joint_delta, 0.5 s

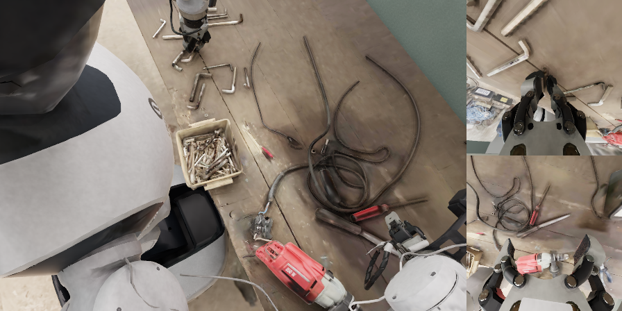R joints -46 -18 72 -114 -15 15 80, 460 -348 220, 55 14 -82, 26 -97 1, 120. L joints -49 -50 87 -112 -96 30 -10, 306 371 18, -5 5 -100, 69 -72 -7, 6. Camera 145 -233 775, 14 30 -94, 91 -42 0

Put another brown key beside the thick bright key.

L500501499501496500502515
